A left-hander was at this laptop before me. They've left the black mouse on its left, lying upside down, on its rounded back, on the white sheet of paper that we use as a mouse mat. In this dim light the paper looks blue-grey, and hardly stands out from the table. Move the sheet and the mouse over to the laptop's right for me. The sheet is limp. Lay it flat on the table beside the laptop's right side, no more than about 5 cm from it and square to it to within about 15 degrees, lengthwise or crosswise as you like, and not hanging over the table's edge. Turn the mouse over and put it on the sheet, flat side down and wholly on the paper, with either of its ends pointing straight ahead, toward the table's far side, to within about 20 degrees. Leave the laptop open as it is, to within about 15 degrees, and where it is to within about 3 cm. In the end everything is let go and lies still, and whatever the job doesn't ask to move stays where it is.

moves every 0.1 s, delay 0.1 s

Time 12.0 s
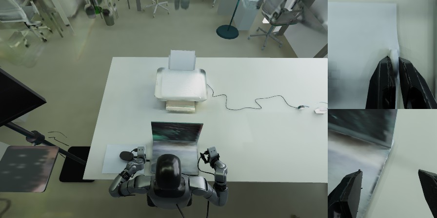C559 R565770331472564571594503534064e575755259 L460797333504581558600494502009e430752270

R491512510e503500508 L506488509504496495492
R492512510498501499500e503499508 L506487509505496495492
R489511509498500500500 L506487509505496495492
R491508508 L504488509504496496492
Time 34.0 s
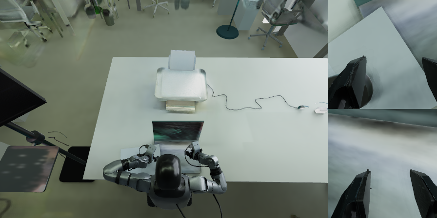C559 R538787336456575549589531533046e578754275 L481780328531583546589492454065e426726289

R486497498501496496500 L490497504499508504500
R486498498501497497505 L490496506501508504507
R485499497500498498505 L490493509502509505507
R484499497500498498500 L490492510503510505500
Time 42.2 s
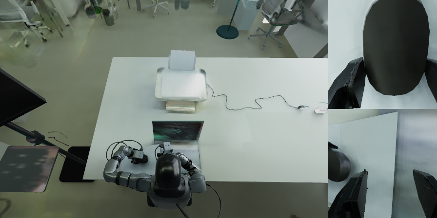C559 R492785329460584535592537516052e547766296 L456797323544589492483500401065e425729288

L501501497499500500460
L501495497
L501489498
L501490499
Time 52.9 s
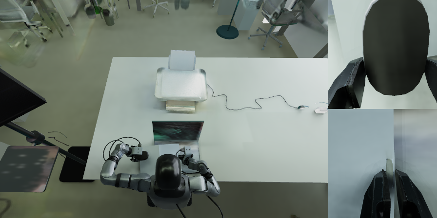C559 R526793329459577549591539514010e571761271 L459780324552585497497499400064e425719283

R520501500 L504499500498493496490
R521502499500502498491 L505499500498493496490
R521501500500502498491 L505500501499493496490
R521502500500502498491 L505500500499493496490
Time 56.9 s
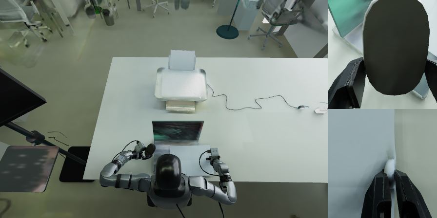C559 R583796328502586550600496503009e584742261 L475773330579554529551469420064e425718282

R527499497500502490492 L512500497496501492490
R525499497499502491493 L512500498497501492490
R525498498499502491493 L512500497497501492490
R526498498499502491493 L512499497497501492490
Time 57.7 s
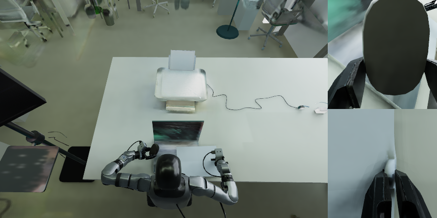C559 R595797327516585550598481502008e584740261 L483773330588541525543455422064e425724284

R526497497499502491493 L512499497497501492490
R527497497500502491493 L513499497497501492490
R527496498500502490493 L513498497497501492490
R527497497499501490493 L513498497497501492490
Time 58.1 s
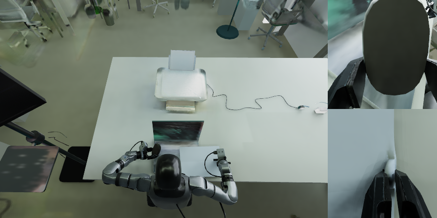C559 R602797326523584549596472501008e584741261 L487772330591533524539448424064e425728286

R528497496499501490493 L513498497496501491490
R527495498500501490493 L513498497496501491490
R526495498500502490493 L512498497497502492490
R527496497499502490493 L513498496497502492490
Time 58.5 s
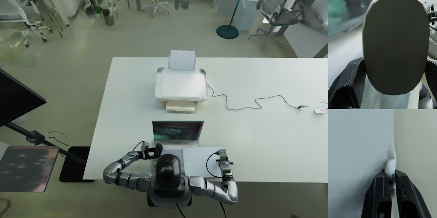C559 R607798326529582549594466501008e584740261 L490772330594527523534443425064e425731287

R528495498499502490493 L514498496497502491490
R529495498499501490493 L514498496497501491490
R528494498499501490493 L514498497497501491490
R526494497500501490493 L512498497497502492490
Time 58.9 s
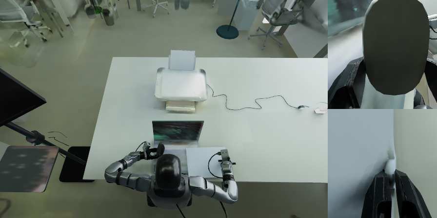C559 R613798325536580548591459501008e585740262 L493771330596519521528438427064e426734288

R526494497499501490493 L513497496497502492490
R527495498499502490493 L513497496497502491490
R528496497499502490493 L515497496496502490490
R528495497499502489493 L515497496496502490490
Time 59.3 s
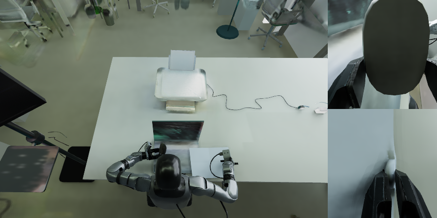C559 R619799325543577547587451501008e585741263 L497771330597510520521432429064e427739289

R528495496499502489493 L515497496497502491490
R523496496499502491493 L511497496498502493490e504514498
R522496496499502492493 L511497496498502493490e504514498
R522496496499502492493 L512495497499502493490
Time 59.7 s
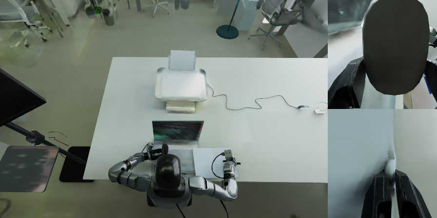C559 R624799325549574546583445501008e585742265 L500771329598503520516428433064e428743290

R524496496499502492493 L514493497500503492490
R523496495499502492493 L513495496499502492490
R521496495499502492493 L511496496499502493490
R519496495499501493493 L510495496499502493490
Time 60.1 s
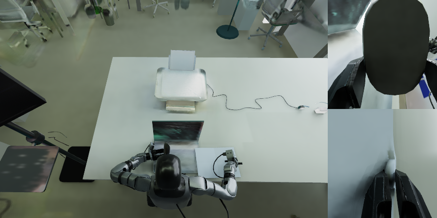C559 R629800325553571546580440500008e584743266 L503771329598496520511426434064e430747290

R519496496499501493493 L510495496499502494490
R518495496499502494493 L509496495498502494490
R517496495499502495493 L509496495498502495490
R516496494498502495493 L508496495499502495490
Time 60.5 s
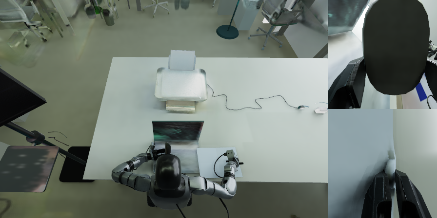C559 R632800326556569546577437500008e584744268 L505770330598492520507425435064e431749290

R516496494498501496493 L508496495499503495490
R515497494498502496493 L508496495499502495490
R514497493499502496493 L508497495499502496490e504509497
R514497493499502496493 L508496495499502496490
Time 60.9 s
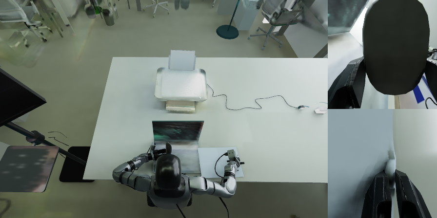C559 R634800326558568546576435501008e584745269 L506770329597489520504423436064e432751291

R514497492498502496493 L507495496500503496490
R514498492498502497493 L507495496501503497490
R513498491498502497493 L508495495501503496490
R512498492498502497493 L507495495501503497490
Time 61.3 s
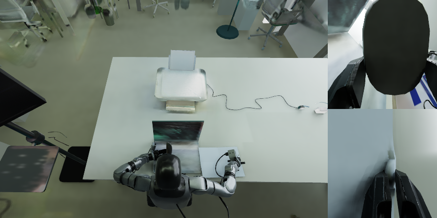C559 R636800326559566546575433500008e584745270 L507770330597487520502422438064e433753290

R512499491498502497493 L506495495501503497490
R512499491498502498493 L505495495501502498490
R512500491497502498493 L505495495501502498490
R512500490497503498493 L506495495501502498490
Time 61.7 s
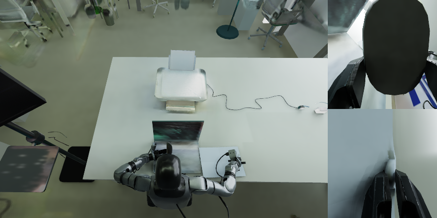C559 R637800327559566547574433500008e584745271 L508770330597486520502422438064e433753290

R513501490497503498493 L504496496
R511501489497502498493 L503497497
R510501489497502499493 L502498498
R508500488497502499493
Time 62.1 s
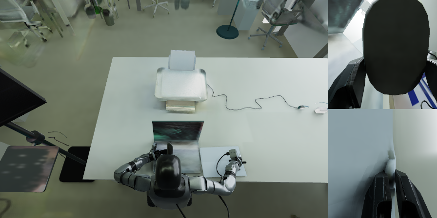C559 R638800327560565547574432500008e584746272 L509769329597484519500422437064e433753290

R508500488497503499493
R508500488497503499493
R509500488497503499493
R508500489497503499493
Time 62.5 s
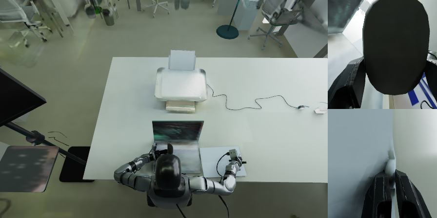C559 R638800327560565547574432500008e584746272 L509769328597484519500422437064e433753290

R506500491498502499493
R504500494
R502500497
hold
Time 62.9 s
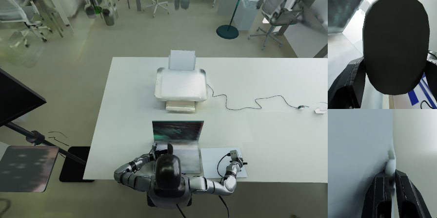C559 R639800325561566545573432500008e584745272 L509769328597484519500422437064e433753290

hold
hold
hold
hold
R500500501500500500525
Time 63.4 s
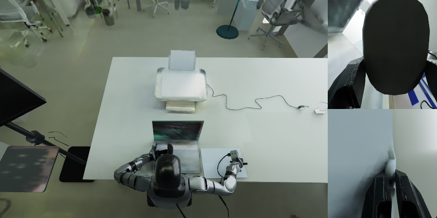C559 R640800325561566544573432500008e584745272 L509769328597484519500422437064e433753290

R500499501500500500525
R499501500500500500518
R495505500
R495506500
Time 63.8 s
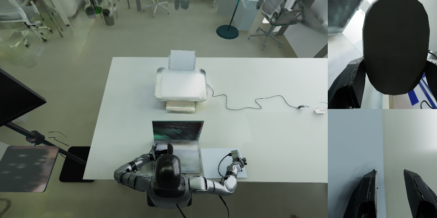C559 R641798325564564544571429500030e584745272 L509769328597484519500422437064e433753290

R495506500
R496505500
R493500499
R490495498
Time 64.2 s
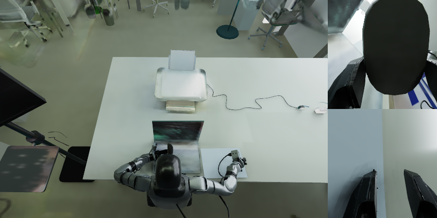C559 R641798324564563544571429500030e584745271 L509769328597484519499422437064e433753290

R488491499
R488487502501499503500
R489483505503499502500
R490480507504499502500
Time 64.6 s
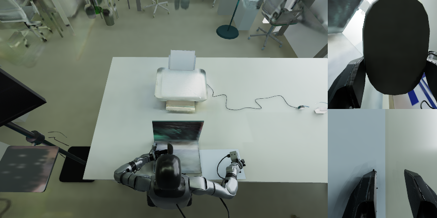C559 R637798321560568541574433502031e585742267 L509769328597484519499422437064e433753290

R491476510505498501500
R497477512505498499500
R495477514506497500506
R492479513506497503506
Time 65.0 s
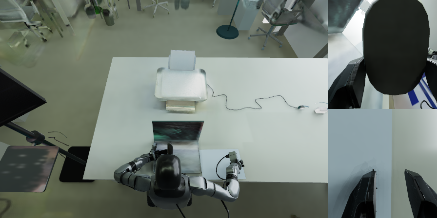C559 R633796320556572541578437503033e585739264 L509769328597484519499422437064e433753290

R489477513506496504500
R490478515506496504500
R489479515506496505506
R488481515506495507506
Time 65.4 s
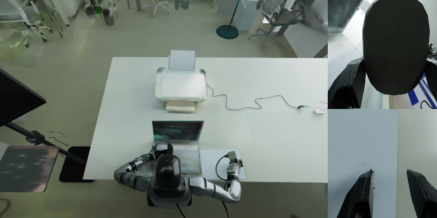C559 R628794320548576544583445504039e586736262 L509769328597484519499422437064e433753290

R487481515507495508500
R489482516507495506500
R489481516507495506506
R488481516507495507506
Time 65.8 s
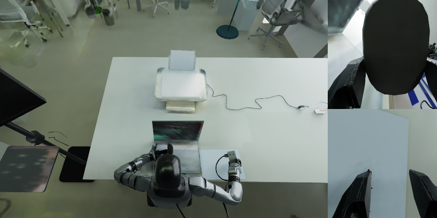C559 R622792321535581547590457507045e586733260 L509769328597484519499422437064e433753290

R487481515507495508500
R489483515507495506500
R489483515507495506506
R488482515507495507506
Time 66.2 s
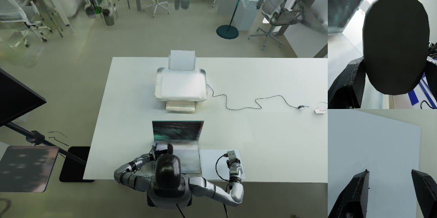C559 R616790322523583550594468509051e586731259 L509769328597484519499422437064e433753290

R486482515507495508500
R489483515507495506500
R488483515506495506506
R488483514506495507506
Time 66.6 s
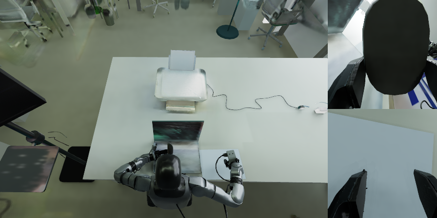C559 R611789323511584553597479512055e586731258 L509769328597484519499422437064e433753290

R487483513506496508500
R489485512506496506500
R490485512506496506506
R488485513507496507506
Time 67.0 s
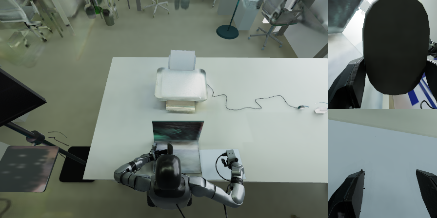C559 R605787324498583555598492517062e586730258 L509769328597484519499422437064e433753290

R487484513507496508500
R490485512506497507500
R490486511506497507506
R489485511506496508506e500504502
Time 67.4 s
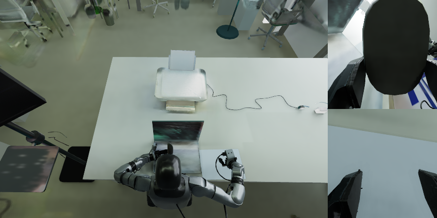C559 R600785324486581556598502520066e586730258 L509769328597484519499422437064e433753290

R487484513507496509500
R490486511506497507500
R491488509505497506506
R489487510506497507506
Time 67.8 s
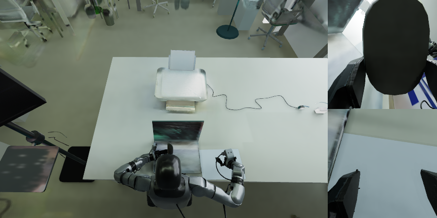C559 R594783325472577558596516525073e586732258 L509769328597484519499422437064e433753290

R487486511506497509500
R489487511506497508500
R488489510505497507500
R487490508505497507500
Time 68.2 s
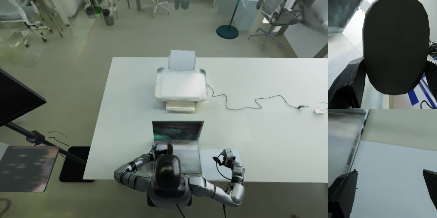C559 R589781326462572558592525529076e586732259 L509769328597484519499422437064e433753290

R485490508505497508500
R484489508505496508500
R490490509505497505500
R490491508505498505500
